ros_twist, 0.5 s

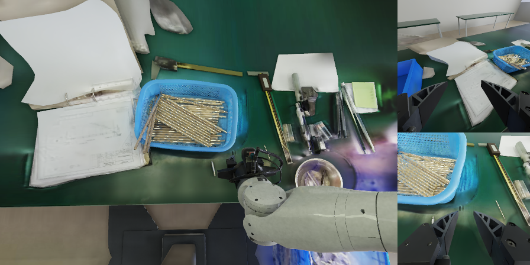R 355 -203 41, 57 2 -82, 4 -100 1, 32. L 365 412 229, 76 -31 -57, -39 -92 -4, 80. Camera 242 -78 769, 26 -1 -96, -2 -100 0

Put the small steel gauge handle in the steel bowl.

right_twist: {linear: {x: -0.056, y: 0.124, z: 0.004}, angular: {x: -0.01, y: 0.26, z: 0.23}}
right_gripper: {position: 0.032}
left_twist: {linear: {x: 0.000, y: 0.000, z: 0.000}, angular: {x: 0.00, y: 0.00, z: 0.00}}
left_gripper: {position: 0.080}
